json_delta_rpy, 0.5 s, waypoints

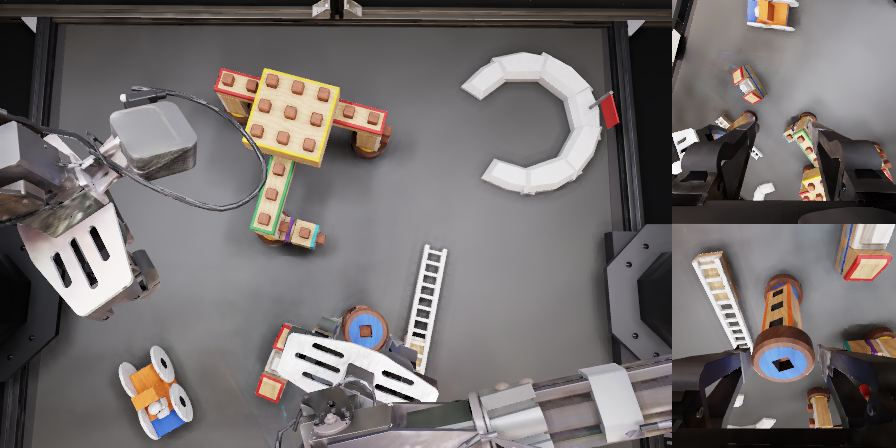R -41 -32 133, 23 -9 -97, 35 94 0, 54. L 36 180 259, -20 -20 -96, 78 57 -27, 50. Camera 3 0 712, 14 0 -99, 0 -100 0

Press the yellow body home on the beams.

{"right": {"position": {"x": -5.3, "y": 3.3, "z": 22.3}, "grip": 1.00}, "left": {"position": {"x": 19.2, "y": -19.5, "z": 5.1}, "rotation": {"roll": 0.6, "pitch": -2.6, "yaw": -5.7}, "grip": 1.00}}
